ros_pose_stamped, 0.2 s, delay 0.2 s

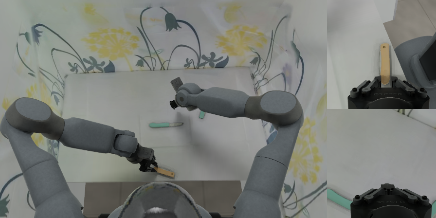R 574 -85 71, 33 9 -94, 47 -88 7, 0. L 262 13 30, -14 -41 -90, -95 32 0, 19. Camera 18 3 1237, 41 -2 -91, -1 -100 2
right_pose: {position: {x: 0.5741, y: -0.0852, z: 0.0707}, orientation: {x: -0.954, y: -0.243, z: -0.173, w: 0.005}}
right_gripper: {position: 0.0000}
left_pose: {position: {x: 0.2624, y: 0.0134, z: 0.0299}, orientation: {x: 0.568, y: -0.793, z: 0.128, w: 0.179}}
left_gripper: {position: 0.0187}

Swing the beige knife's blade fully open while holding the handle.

right_pose: {position: {x: 0.5744, y: -0.0815, z: 0.0686}, orientation: {x: -0.943, y: -0.282, z: -0.177, w: 0.014}}
left_pose: {position: {x: 0.2799, y: 0.0142, z: 0.0356}, orientation: {x: 0.586, y: -0.780, z: 0.135, w: 0.176}}
left_gripper: {position: 0.0000}
